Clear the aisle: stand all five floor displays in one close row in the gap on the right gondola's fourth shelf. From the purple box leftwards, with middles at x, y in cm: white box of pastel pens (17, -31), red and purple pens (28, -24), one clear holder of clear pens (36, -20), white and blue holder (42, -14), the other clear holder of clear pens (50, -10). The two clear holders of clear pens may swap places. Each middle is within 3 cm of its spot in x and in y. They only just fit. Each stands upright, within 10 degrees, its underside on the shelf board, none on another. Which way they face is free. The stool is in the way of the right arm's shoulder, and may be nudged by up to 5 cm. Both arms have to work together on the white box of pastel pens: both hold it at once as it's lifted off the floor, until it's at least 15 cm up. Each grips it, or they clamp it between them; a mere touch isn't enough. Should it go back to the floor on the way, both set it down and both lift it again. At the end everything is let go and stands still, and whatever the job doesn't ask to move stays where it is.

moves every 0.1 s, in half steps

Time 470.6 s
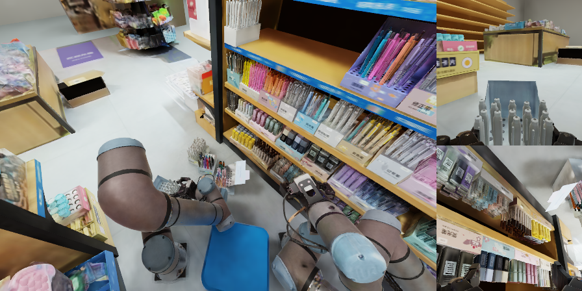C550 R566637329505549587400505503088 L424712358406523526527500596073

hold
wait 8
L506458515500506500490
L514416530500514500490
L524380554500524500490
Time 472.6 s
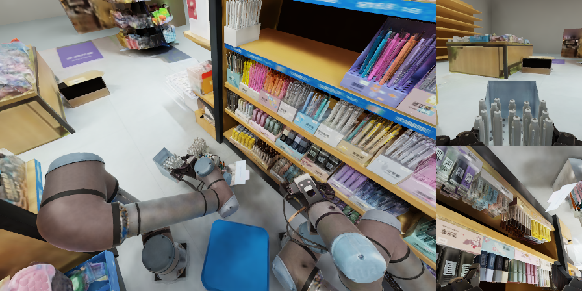C550 R566637329505549587400505503088 L435675378416522549550500586073

L539380575502522502490
L541376575500522502490
L546364584500522502490
L551352589500524502490
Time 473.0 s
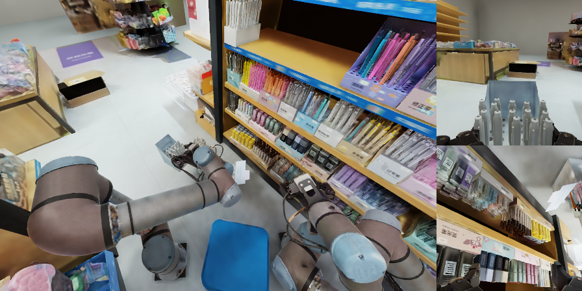C550 R566637329505549587400505503088 L440661387421522557558500581073

L540384569500520500490
L542378571502520500490
L544374571502522500490
L549360578502526500490
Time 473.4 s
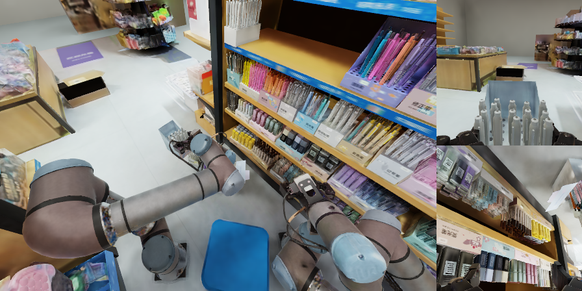C550 R566637329505549587400505503088 L446646396426522564565500576073

L555348581502530500490
L543378563502524500490
L545374563502526500490
L547368562502530502490
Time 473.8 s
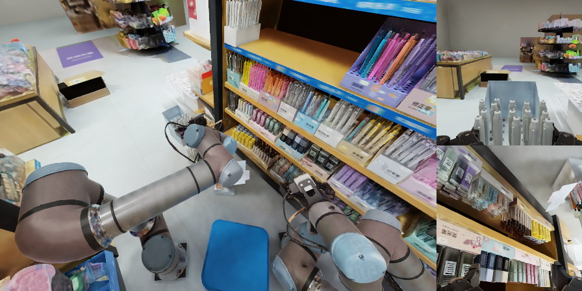C550 R566637329505549587400505503088 L452630404434521572573500568073

L553358565502536500490
L543382551502530500490
L542384547502530500490
L531404535502526502490
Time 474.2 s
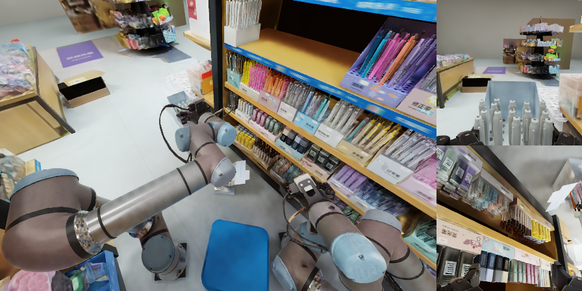C550 R566637329505549587400505503088 L458616411444522580582500557073

L535402538502528502490
L528414530502526502490
L535400534502534502490
L528420526502528500490
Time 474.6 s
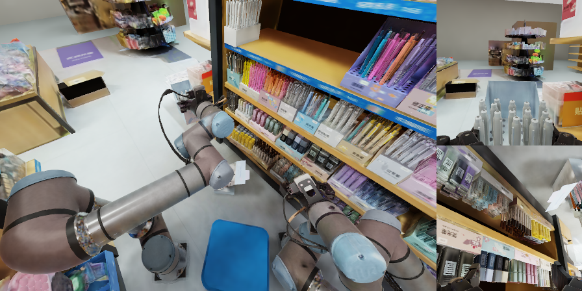C550 R566637329505549587400505503088 L463604416454521586588500547073

L540400532502538500490
L550388534502546500490
L561370535502554500490
L568362534502560500490
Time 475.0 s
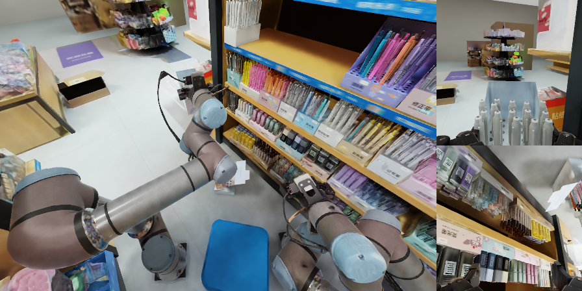C550 R566637329505549587400505503088 L468592419470522593595500531073

L572360531504564501490
L573362525504566501490
L574366521504566501490
L573372515504566501490
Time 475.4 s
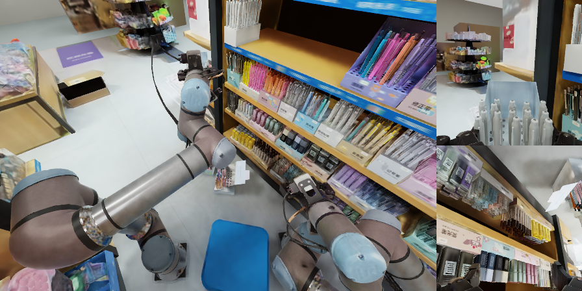C550 R566637329505549587400505503088 L477576423496521598600500504073

L573376511502566500490
L572382507502566500490
L572386503502566500490
L571390500502566500490
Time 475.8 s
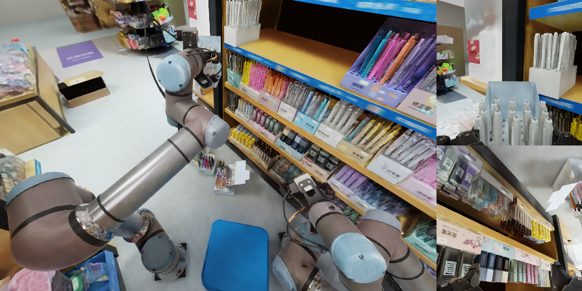C550 R566637329505549587400505503088 L486562424523521595597500477073

L569394496502566500490
L570396494502566500490
L568398492500566500490
L568402490500566500490
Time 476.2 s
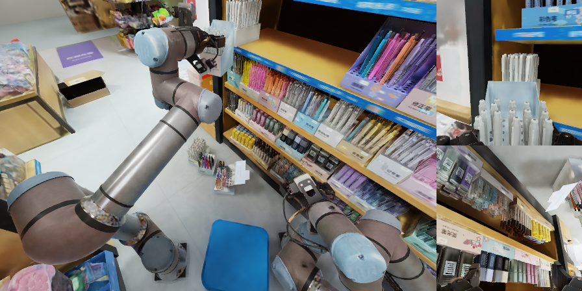C550 R566637329505549587400505503088 L494551424545521587589500454073

L567404488500566500490
L565406485500566500490
L565406483500566500490
L546430487500550500490
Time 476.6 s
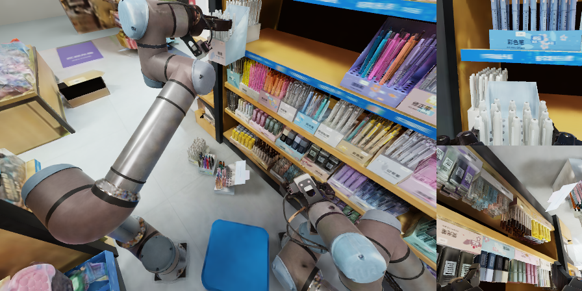C550 R566637329505549587400505503088 L503538422569521569571500429073

L532452491500534500490
L515474494500520498490
L506486499500510498490
L502494500
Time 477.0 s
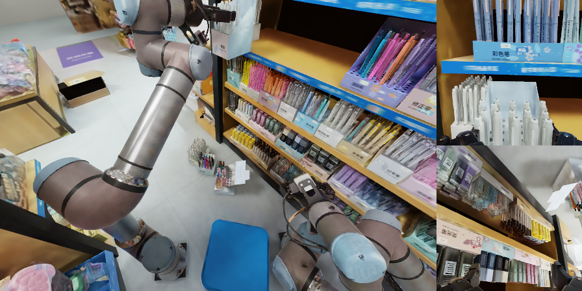C550 R566637329505549587400505503088 L506534421577521561562499422073

hold
hold
hold
hold
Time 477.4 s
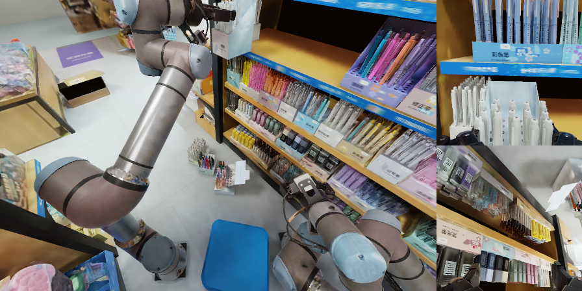C550 R566637329505549587400505503088 L506533421577520560561499421073

hold
hold
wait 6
L509496505
L518494513502500500490
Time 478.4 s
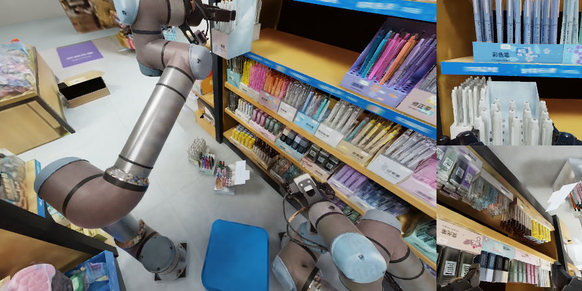C550 R566637329505549587400505503088 L507534421577520560562499421073

L527494520
L535496525
L538498530
L538500530
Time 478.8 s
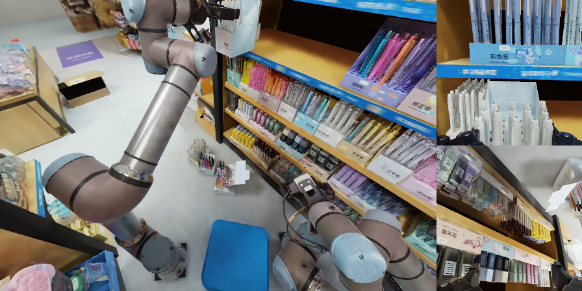C550 R566637329505549587400505503088 L510533424577520561562500421073

L540502532
L540502532
L532502527
L532502527
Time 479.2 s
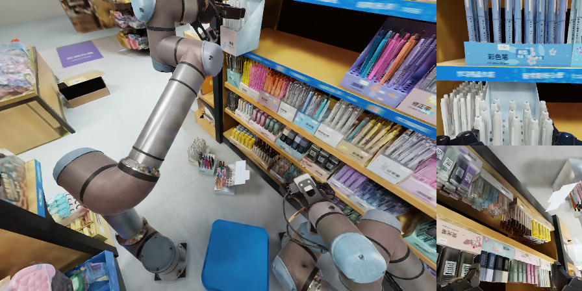C550 R566637329505549587400505503088 L514533427577520561562500421073

L534502527
L536502530
L538504532
L540504532
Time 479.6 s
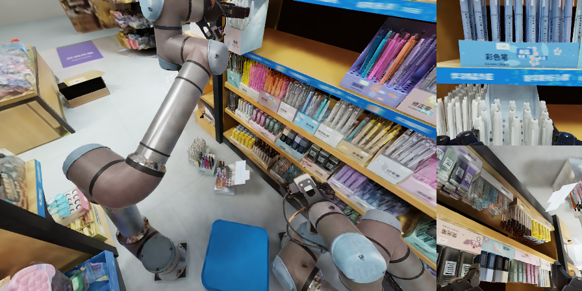C550 R566637329505549587400505503088 L518534430577520561562500421073

L540504532
L532502527
L532502527
L534502527
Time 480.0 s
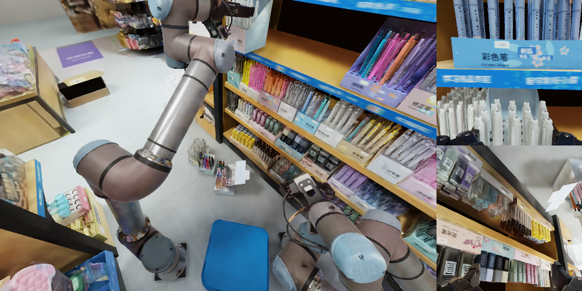C550 R566637329505549587400505503088 L523534434577520561562500421073

L536502530
L538504532
L538504532
L540504532
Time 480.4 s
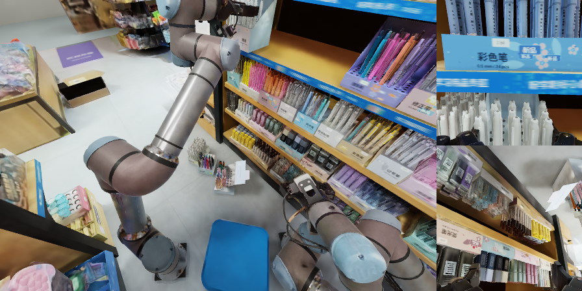C550 R566637329505549587400505503088 L527534437577520561562500421073

L532502527
L528504530
L523508534
L521508537
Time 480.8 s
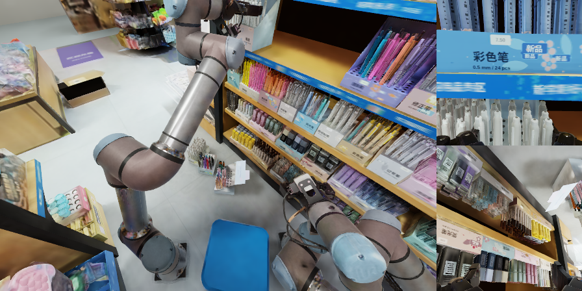C550 R566637329505549587400505503088 L531535441577520561562500421073

L516510531
L509510522
L504508513500500500514
L501506508500500500507
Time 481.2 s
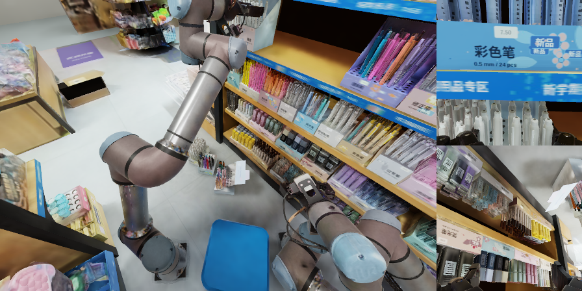C550 R566637329505549587400505503088 L533536444577520561562500421073

L499502504500500498507
L499502504500500500507
L499502504500500500506
L499504504
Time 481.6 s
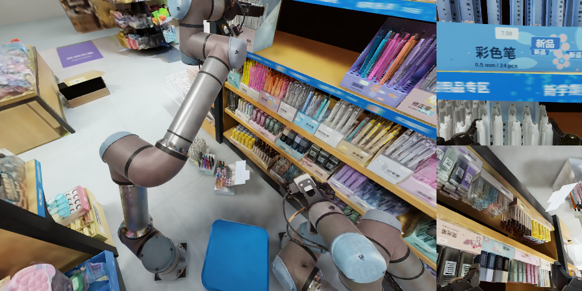C550 R566637329505549587400505503088 L532536444577519561562500421080

L502504502
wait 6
L491496493
L480494485
L471492477
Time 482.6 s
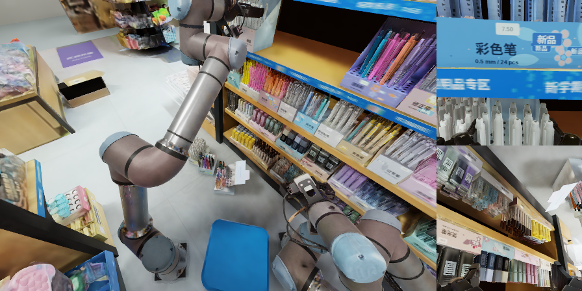C550 R566637329505549587400505503088 L532536444577520561562500421080

L464488472
L460486470
L460486470
L458486469
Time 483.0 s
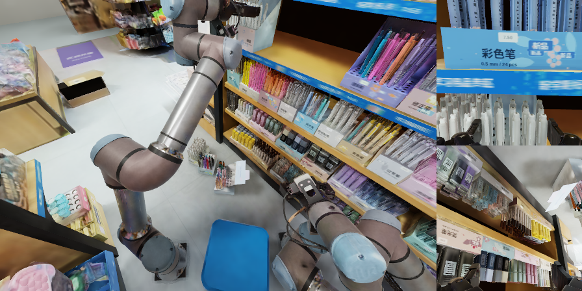C550 R566637329505549587400505503088 L528535440577520561562500421080

L458486467
L467488475
L455454465
L440418453
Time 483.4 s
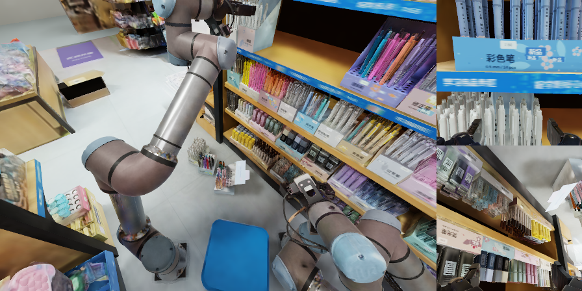C550 R566637329505549587400505503088 L524533437577520561562500421080

L422388440500500500507
L406364425500500498507
L422390438500500498507
L444424455500500498507
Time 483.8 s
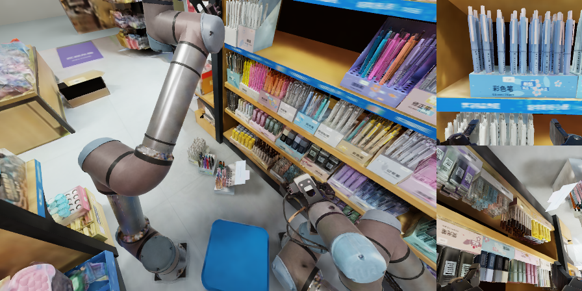C550 R566637329505549587400505503088 L514519430577520561562500421086

L467458475
L482478487
L491488493
L494494497
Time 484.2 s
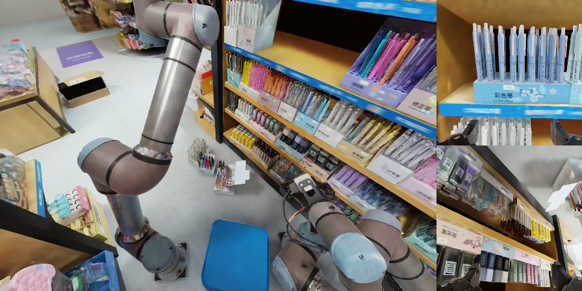C550 R566637329505549587400505503088 L511516428577520561562500421087

L498496498
hold
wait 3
L501514506498500502500
L499544518491496507500
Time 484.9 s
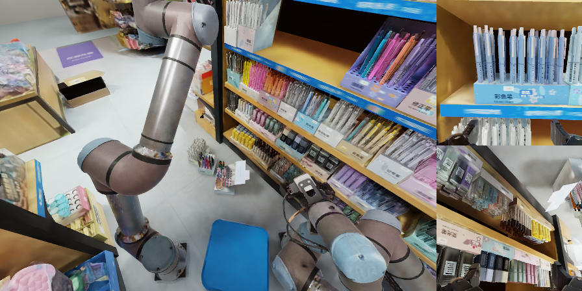C550 R566637329505549587400505503088 L511515427577520561562500421087

L499594534480490513500
L493652549469484520500
L484708554458476526500
L474760553451472533500
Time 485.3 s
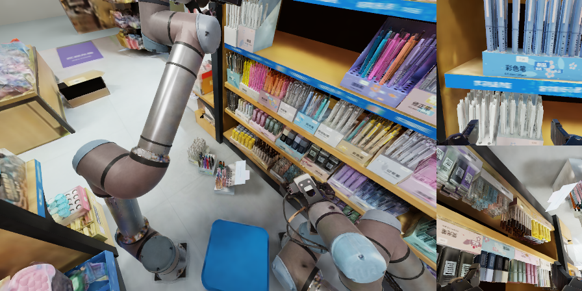C550 R566637329505549587400505503088 L511531433572532562567495426087

L476714539459478528500
L464740527457476532500
L454754513456476536500
L459704506465480529500
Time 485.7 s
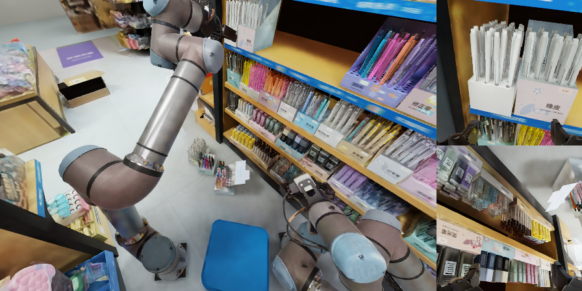C550 R566637329505549587400505503088 L507556437562549561574492433087

L450720495465480531500
L445714486467480531500
L444704480469482530500
L451668478474486524500
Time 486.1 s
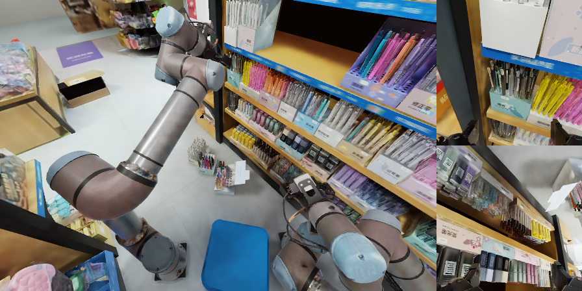C550 R566637329505549587400505503088 L501585437547567557581493442087

L464616483483490518500
L478570487490494511500
L487538492495498505500
L493518495
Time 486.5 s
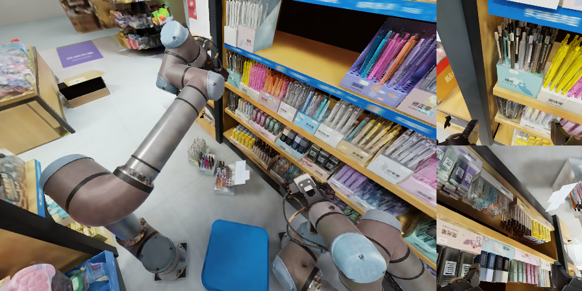C550 R566637329505549587400505503088 L497596435542573555583494444087

L497508495
L498504498
hold
hold
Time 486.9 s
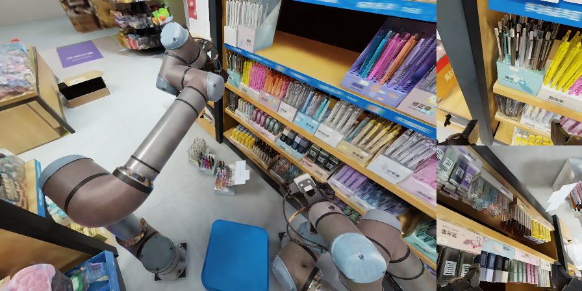C550 R566637329505549587400505503088 L497597435542573554583494444087

L485560516491498509500
L445714544465492529500
L445710544465492529500
L384878547438490551500
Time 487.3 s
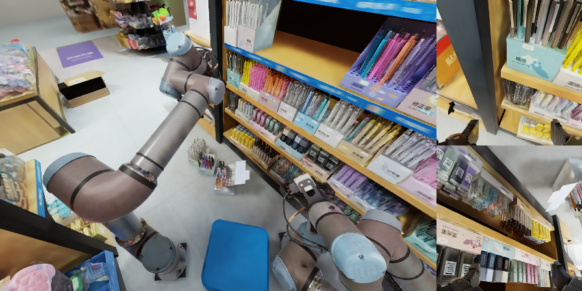C550 R566637329505549587400505503088 L493613438535581548584496446087

L398812531447492541500
L418744518459494532500
L366834488439492541500
L391762484451494533500
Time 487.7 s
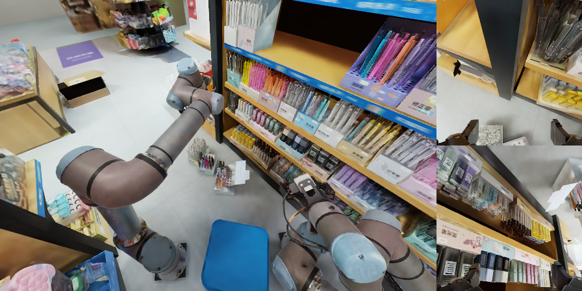C550 R566637329505549587400505503088 L483645441521592533586498449087

L412708483460496526500
L376760451447496532500
L403698457460496524500
L397704446456496526500
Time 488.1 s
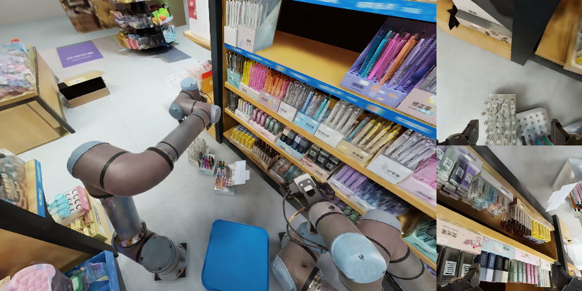C550 R566637329505549587400505503088 L468678437507599511587500452087

L425646459469498518500
L450596470478498513500
L470556481487500506500
L485528492493500503500
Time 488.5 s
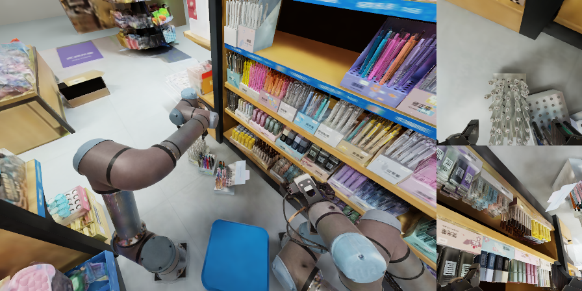C550 R566637329505549587400505503088 L461692433501600501588500452087

L493514495
L496508497
L498504500
hold
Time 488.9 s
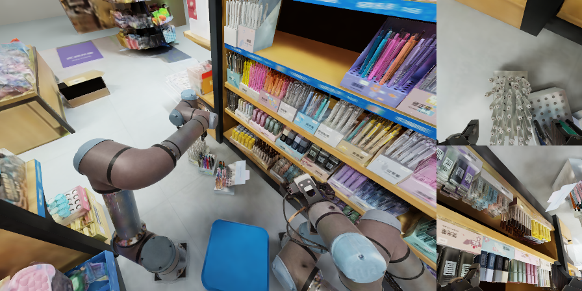C550 R566637329505549587400505503088 L460694432500600500588500452087

hold
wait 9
L502500500500498500500
L502500502500492500500
L503500505502484500500
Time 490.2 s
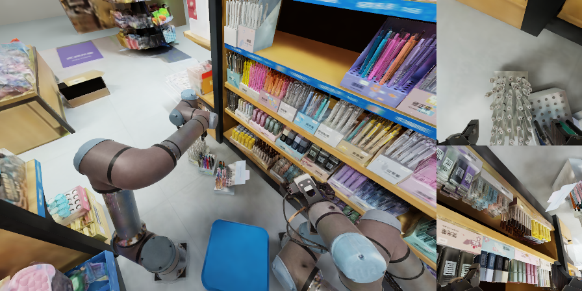C550 R566637329505549587400505503088 L460693433500600500588500453087

L505502507502474500500
L504504511504464499500
L506504513505454497500
L508506517507444497500
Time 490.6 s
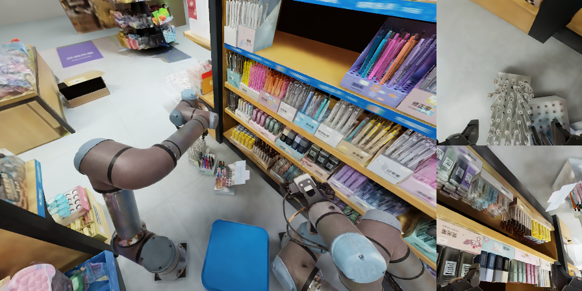C550 R566637329505549587400505503088 L461693434501600502594500466087

L510508518507436495500
L509508520507428495500
L511508522507422493500
L511508522505418491500
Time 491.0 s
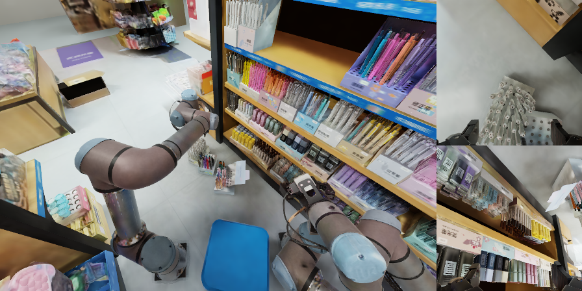C550 R566637329505549587400505503088 L462693437502600506600498494087

L511508524505414491500
L513508524506412489500
L513508524506412489500
L513508524506412487500
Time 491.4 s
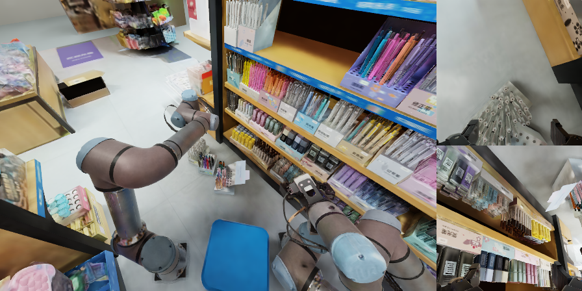C550 R566637329505549587400505503088 L463693439504600509596494526087

L513508524506414487500
L511506522506416487500
L511506522504420486500
L509506520504424486500
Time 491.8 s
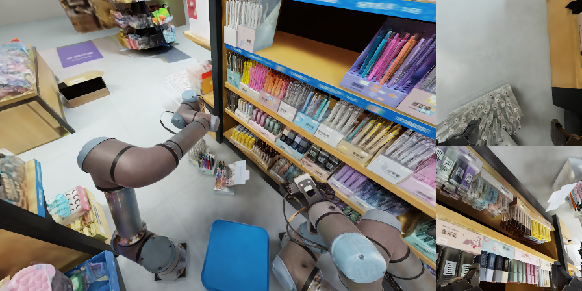C550 R566637329505549587400505503088 L465694443506599514578487561087

L508506517504432486500
L508506515502440486500
L506506513502448488500
L504506511501458490500
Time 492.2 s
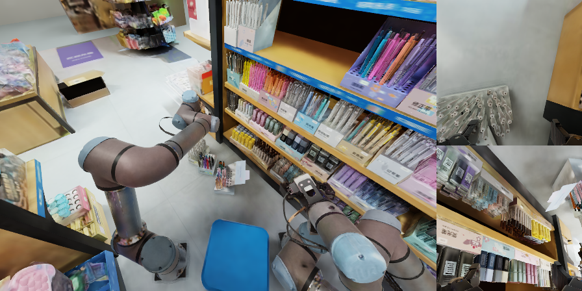C550 R566637329505549587400505503088 L466693445507598517559482579087

L503506507501470494500
L501506504501480496500
L500506500500490498500
L500506500
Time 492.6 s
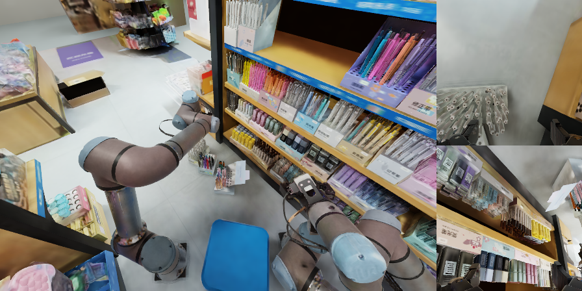C550 R566637329505549587400505503088 L466694446507598519550480584087

L500506498
L500506498
L500506498
L500504498
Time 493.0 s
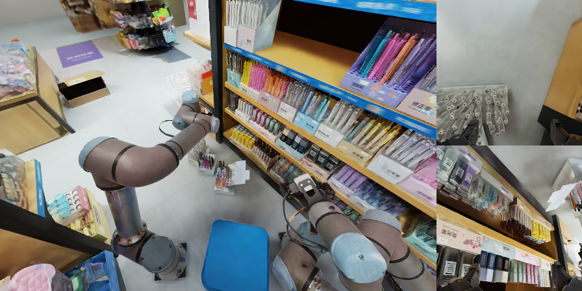C550 R566637329505549587400505503088 L466694446507598519550480584087

hold
hold
L500500500498498500500
L500500502498494498500
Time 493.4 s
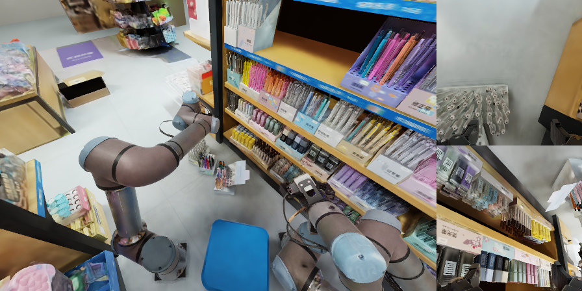C550 R566637329505549587400505503088 L466695445507598518550481585087

L501500504498486498500
L503500507499476494500
L503500509499464492500
L504500511498454490500
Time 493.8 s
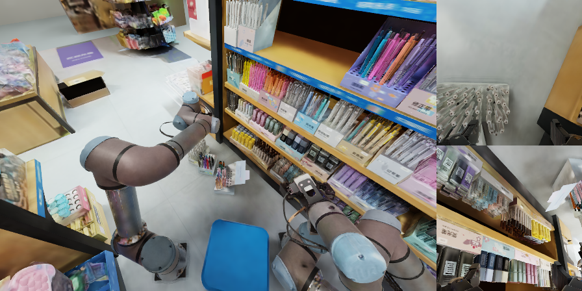C550 R566637329505549587400505503088 L466695445507598518544481588087

L506500513498446488500
L508502513498438486500
L508502515496432483500
L510502518497424481500
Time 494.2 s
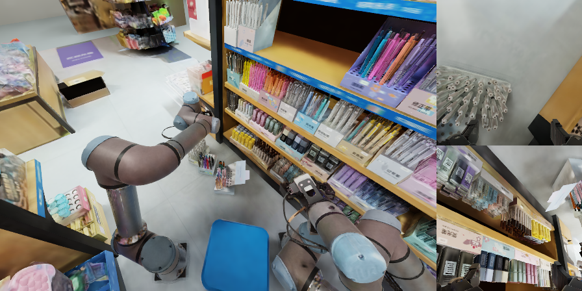C550 R566637329505549587400505503088 L467696447508598518522480596087

L510504518497420481500
L509504520495416479500
L509504520495414479500
L509504520495412479500
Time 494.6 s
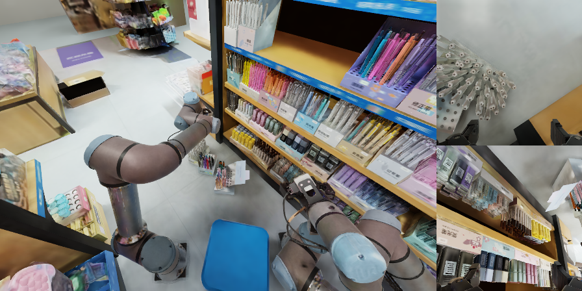C550 R566637329505549587400505503088 L468697449509598520483482597087

L509504520495412479500
L509504520495412479500
L510504518495414479500
L510504518495418479500
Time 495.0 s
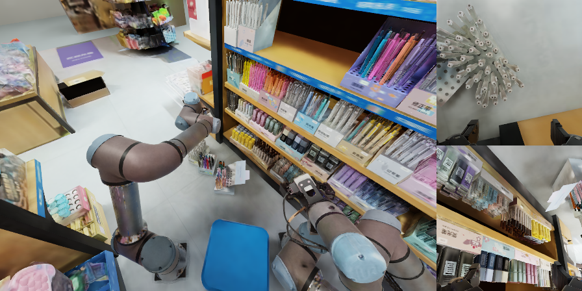C550 R566637329505549587400505503088 L469698451510597521448487584087

L510502518495422479500
L510502516495428481500
L508502515495434481500
L506502513494440483500
